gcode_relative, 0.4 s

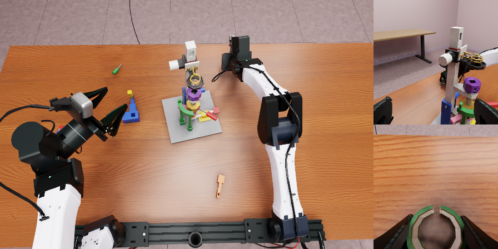R 667 -174 25, 70 1 -71, 0 -100 -1, 38. L 320 206 320, 75 -67 0, -67 -75 1, 70. Camera 58 35 795, 37 -1 -93, -2 -100 1

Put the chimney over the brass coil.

T1 G91 G1 X-0.6 Y0.3 Z24.3 A0.0 B-0.1 C0.0 S32.4
T2 G91 G1 X0.0 Y0.0 Z0.0 A0.0 B0.0 C0.0 S70.1
